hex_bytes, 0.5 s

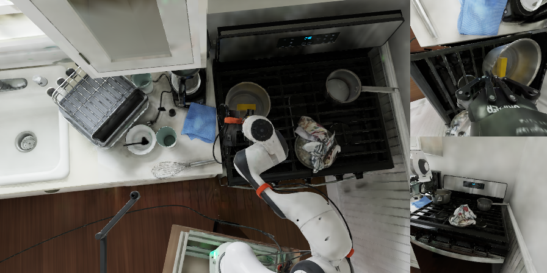R 177 1214 267, 0 96 27, 8 -27 96, 7. Camera 1350, 0 98 17, 100 0 0

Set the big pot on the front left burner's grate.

55F4C67248077C78B4FEF
